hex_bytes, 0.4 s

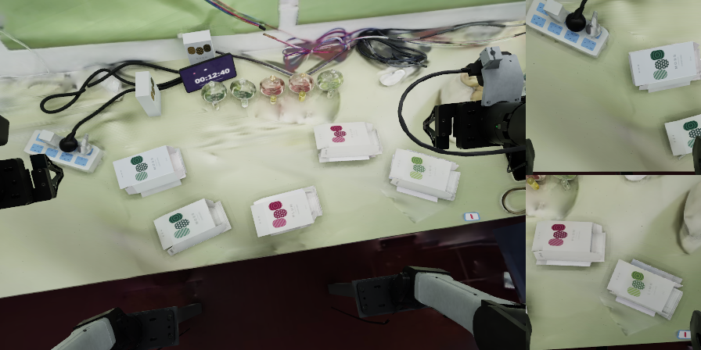R 327 495 258, -5 87 48, 99 0 11, 98. L -387 507 163, -8 89 44, 99 0 17, 98. Camera 809, 0 95 32, 100 0 0

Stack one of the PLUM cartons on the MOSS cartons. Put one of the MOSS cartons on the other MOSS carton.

80075B98F99C7E362C0008168F098373E80EA4F000
